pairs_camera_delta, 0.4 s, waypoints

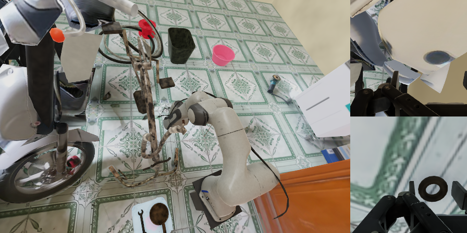R -55 51 1366, -24 39 89, -84 38 -40, 55. L -845 133 194, -32 3 95, -92 22 -32, 87. Camera 1218, 19 -48 -86

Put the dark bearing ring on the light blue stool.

R: position x=+0 y=-2 z=+0 rotation rx=+0.4 ry=+0.0 rz=+0.5 grip=-1 | L: grip=+1
